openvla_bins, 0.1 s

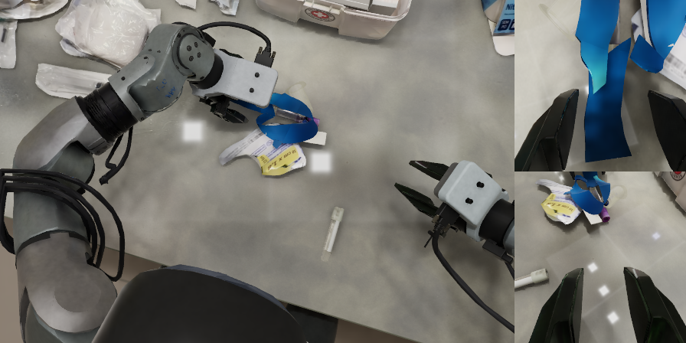R 193 7 600, -65 -42 64, 58 -81 5, 28. L -12 -103 702, 49 24 84, -35 94 -7, 52. Camera 714, -2 -8 -100

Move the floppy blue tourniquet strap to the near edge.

128 128 128 128 128 128 87 129 129 129 128 128 128 163
